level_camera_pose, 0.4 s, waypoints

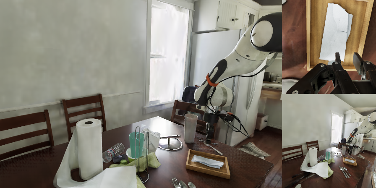R 389 459 856, -3 100 -8, -29 -9 -95, 26. Camera 605, 0 22 98, 100 -2 0
R597615464497600492471491405026

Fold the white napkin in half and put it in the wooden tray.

R597615465497600492471491405026
